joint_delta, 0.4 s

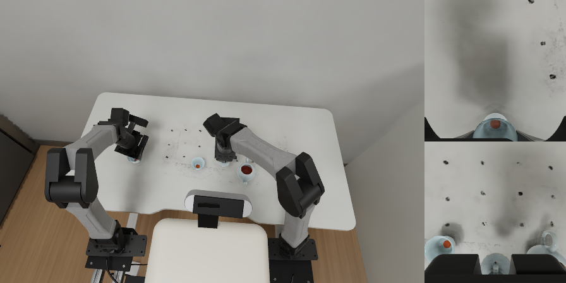R joints 39 108 84 -51 13 39, 304 -72 112, 33 -3 -94, -4 -100 2, 5. L joints 1 103 65 -36 7 20, 337 300 62, 27 -11 -96, -35 -94 1, 53. Camera -95 -11 954, 50 -1 -87, 2 -100 3

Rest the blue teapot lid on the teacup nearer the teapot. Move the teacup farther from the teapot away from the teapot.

R554594612482490485495 L597518557458538615489
